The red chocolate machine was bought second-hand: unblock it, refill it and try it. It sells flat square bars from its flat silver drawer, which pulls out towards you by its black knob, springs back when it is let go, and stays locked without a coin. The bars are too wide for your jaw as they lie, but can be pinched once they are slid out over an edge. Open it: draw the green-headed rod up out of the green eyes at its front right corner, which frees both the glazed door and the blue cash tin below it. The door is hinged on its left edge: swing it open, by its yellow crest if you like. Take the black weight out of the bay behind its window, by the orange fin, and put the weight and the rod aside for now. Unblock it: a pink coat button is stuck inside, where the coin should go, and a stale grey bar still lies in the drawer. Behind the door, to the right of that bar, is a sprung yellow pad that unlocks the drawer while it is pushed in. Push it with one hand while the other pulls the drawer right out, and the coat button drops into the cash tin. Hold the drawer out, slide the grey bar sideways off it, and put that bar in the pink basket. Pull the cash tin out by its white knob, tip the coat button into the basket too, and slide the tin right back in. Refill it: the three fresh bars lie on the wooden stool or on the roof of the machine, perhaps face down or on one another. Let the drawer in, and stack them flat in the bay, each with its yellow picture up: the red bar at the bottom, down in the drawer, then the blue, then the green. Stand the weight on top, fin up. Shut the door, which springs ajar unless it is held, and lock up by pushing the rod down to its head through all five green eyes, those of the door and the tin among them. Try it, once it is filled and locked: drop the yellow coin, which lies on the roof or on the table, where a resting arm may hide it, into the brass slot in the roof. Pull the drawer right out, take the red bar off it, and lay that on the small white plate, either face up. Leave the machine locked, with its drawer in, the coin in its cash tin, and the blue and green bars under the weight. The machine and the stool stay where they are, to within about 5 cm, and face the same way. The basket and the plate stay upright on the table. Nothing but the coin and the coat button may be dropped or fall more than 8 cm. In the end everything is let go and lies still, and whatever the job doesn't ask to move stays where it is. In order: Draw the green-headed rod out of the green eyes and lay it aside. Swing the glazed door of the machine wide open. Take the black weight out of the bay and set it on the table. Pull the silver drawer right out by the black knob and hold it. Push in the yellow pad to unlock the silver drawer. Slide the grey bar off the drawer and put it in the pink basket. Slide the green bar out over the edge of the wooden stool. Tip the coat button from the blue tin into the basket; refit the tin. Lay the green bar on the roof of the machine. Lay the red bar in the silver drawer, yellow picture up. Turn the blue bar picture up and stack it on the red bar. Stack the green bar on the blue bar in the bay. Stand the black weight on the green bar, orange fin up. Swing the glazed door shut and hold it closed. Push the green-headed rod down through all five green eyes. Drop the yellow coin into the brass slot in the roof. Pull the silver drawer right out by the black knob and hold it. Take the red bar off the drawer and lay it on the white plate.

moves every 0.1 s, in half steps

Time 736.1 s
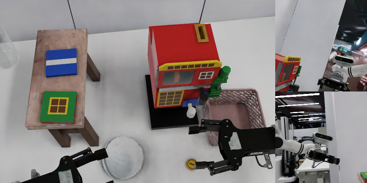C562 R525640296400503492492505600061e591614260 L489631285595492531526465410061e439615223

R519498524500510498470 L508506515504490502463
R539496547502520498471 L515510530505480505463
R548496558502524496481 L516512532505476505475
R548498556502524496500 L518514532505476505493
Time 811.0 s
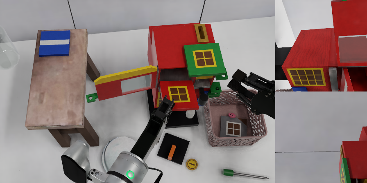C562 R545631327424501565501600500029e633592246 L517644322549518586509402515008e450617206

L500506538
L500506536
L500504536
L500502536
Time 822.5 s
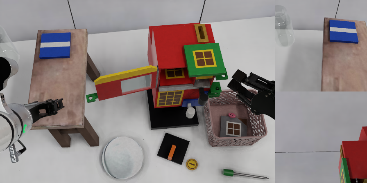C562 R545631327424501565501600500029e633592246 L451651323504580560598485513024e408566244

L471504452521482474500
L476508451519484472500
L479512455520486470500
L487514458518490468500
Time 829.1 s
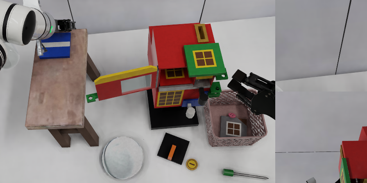C562 R545631327424501565501600500029e633592246 L451657379498579562600499505024e447573279

hold
hold
hold
hold
L500502498
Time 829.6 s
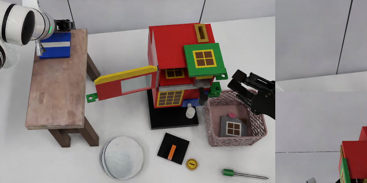C562 R545631327424501565501600500029e633592246 L451657379497579562600499505024e447573279

L501504494498498502500
L502504486
L502498482
L496498479
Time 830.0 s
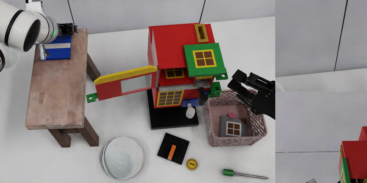C562 R545631327424501565501600500029e633592246 L452657377497579561600499506024e444571278

L490498479
L494500467494502501500
L495502457490502501500
L494504451488498501500
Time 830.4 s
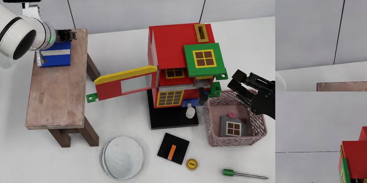C562 R545631327424501565501600500029e633592246 L452656371498581559600499505024e439567277

L494506451486498500500
L495504443490500501500
L498504431494498501500
L492502429e453486472
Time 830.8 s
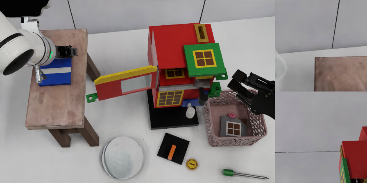C562 R545631327424501565501600500029e633592246 L454657360498584554600498506024e433562274

L492498435498502504500e455494469
L490500434496500502500
L494500433
L494500431496500502500
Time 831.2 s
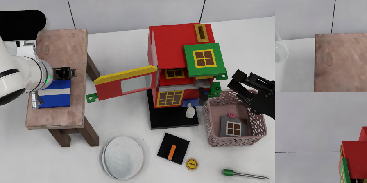C562 R545631327424501565501600500029e633592246 L455657344499586551600498505024e424560268

L493500435
L493500439498498502500
L495500439496500502500
L496500451
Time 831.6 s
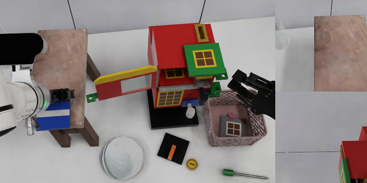C562 R545631327424501565501600500029e633592246 L455657332499587550600499505024e419558264

L496500465e486508484
L496496481e491508489
L495492493
L493478493502496496500
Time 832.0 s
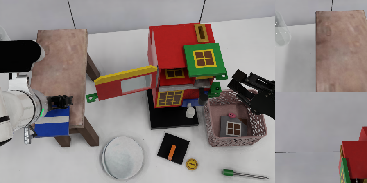C562 R545631327424501565501600500029e633592246 L454656328499587550600499505024e416559260

L491464493507494493500
L482472480514490484500
L476484467519486474500
L469498456517484472500
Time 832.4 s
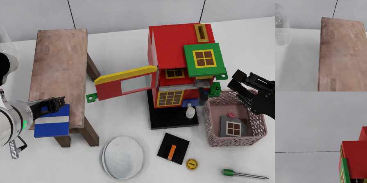C562 R545631327424501565501600500029e633592246 L452651324507581559598483512024e409559248

L471498458515486472500
L477502459516488470500
L477506459516488470500
L481512457512490469500
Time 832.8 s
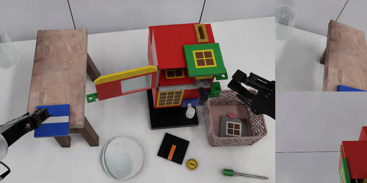C562 R545631327424501565501600500029e633592246 L448650316518570569590460517024e403565225

L485512460512490467500
L488512466512490465500
L492516467510492463500
L495514473508492463500
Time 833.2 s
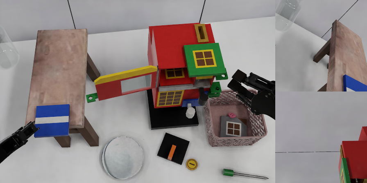C562 R545631327424501565501600500029e633592246 L445653311528559575578440518024e404572209

L499512478508494463500
L502508484508494463500
L504508486508494463500
L507504491505498476500
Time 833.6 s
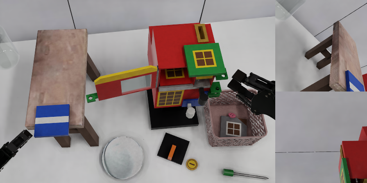C562 R545631327424501565501600500029e633592246 L444655307538546580559421517024e408579203

L509504493505498476500
L507502495505498470500
L505506495503498478500
L510498499507500475500
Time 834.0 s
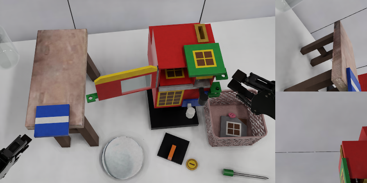C562 R545631327424501565501600500029e633592246 L444656306544536582543411515024e410585205

L508500499508498467500
L510502497506498462500
L516494502509498461500
L516494502509498461500
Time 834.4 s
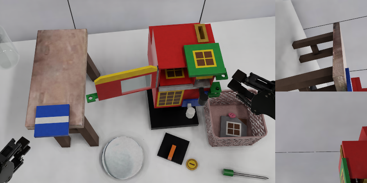C562 R545631327424501565501600500029e633592246 L444657305549520585519403513024e415595210

L518492502509500461500
L516492502507502477500
L516492504503502492500
L506496503
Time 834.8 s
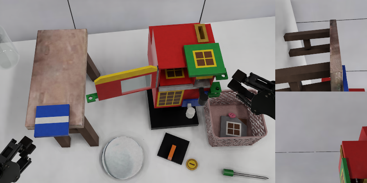C562 R545631327424501565501600500029e633592246 L446656305551511585505401509024e420602215

hold
hold
hold
hold
L511500513500504500500
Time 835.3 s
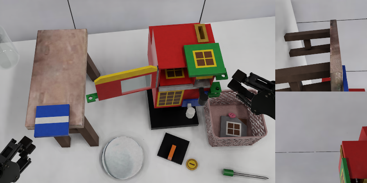C562 R545631327424501565501600500029e633592246 L446656305551511585505401510024e420601215

L521498529502508500500
L523498531502506500500
L523500525
L518504520
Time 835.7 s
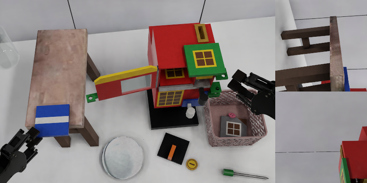C562 R545631327424501565501600500029e633592246 L449657310554511584506401509024e420602219

L516500520
L511500511500502500476
L505500505500502500476
L504500502500500500488
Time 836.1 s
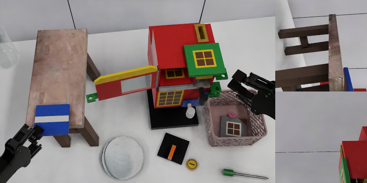C562 R545631327424501565501600500029e633592246 L451656312554510583505401509008e421602221

L502502500500500500493
L500504500500500500493
L500504500500500502493
L500492496
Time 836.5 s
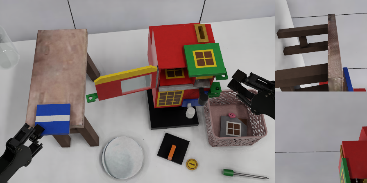C562 R545631327424501565501600500029e633592246 L451656313554510583505401509008e420602220

L499482492
L496456481
L497432473
L490424467
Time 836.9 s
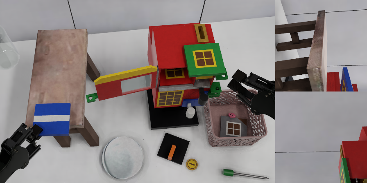C562 R545631327424501565501600500029e633592246 L453648309555510583505401509008e415595213

L488428466
L490458481524504537493
L493488493550508574493
L498498500555510583493
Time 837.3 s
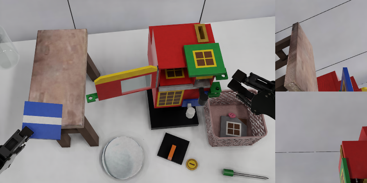C562 R545631327424501565501600500029e633592246 L451639305554512583541410485008e412588204

L502496498555512583493
L502494500557512583493
L504496500557512583493
L504496500557512583493
